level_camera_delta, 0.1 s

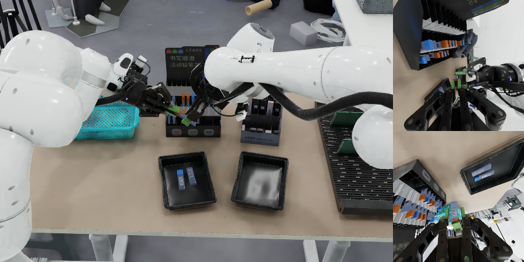R -22 836 970, -52 85 7, -25 -8 -96, 30. L -63 821 981, 85 53 2, 53 -85 -7, 6. Camera 968, 0 68 74, 100 0 0

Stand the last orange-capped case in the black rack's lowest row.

R515481498500500500501 L493501508504497515494
